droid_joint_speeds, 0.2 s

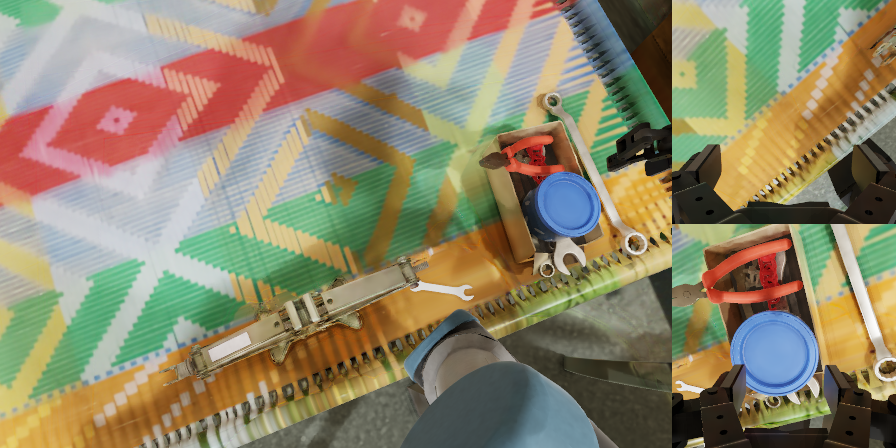R joints -247 -103 116 -95 -81 -45, 293 -558 238, 8 20 -98, -38 -90 -21, 51. L joints -203 -117 116 -89 -91 19, 326 302 305, -1 -1 -100, -67 -74 2, 85. Camera 211 -94 888, 23 -9 -97, -37 -93 0

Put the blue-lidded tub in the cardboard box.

done
